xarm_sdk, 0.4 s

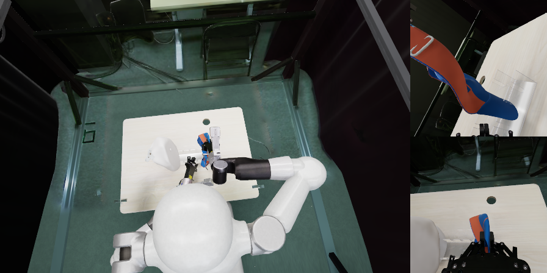R 440 -81 261, 77 9 -63, 2 -99 -12, 8. L 408 11 80, 92 -29 -25, -36 -44 -82, 0. Camera 68 -42 1275, 37 -2 -93, -10 -100 -2
right.set_servo_cartesian([440.1, -80.8, 260.7, -168.9, -50.3, -7.6])
right.set_gripper_position(96)
left.set_servo_cartesian([408.1, 11.0, 79.8, -107.1, -30.8, -98.3])
left.set_gripper_position(0)

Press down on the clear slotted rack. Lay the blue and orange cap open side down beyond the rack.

right.set_servo_cartesian([454.6, -73.6, 302.2, -172.0, -47.5, -4.3])
right.set_gripper_position(0)
left.set_servo_cartesian([407.1, 11.9, 76.0, -108.0, -30.7, -97.7])
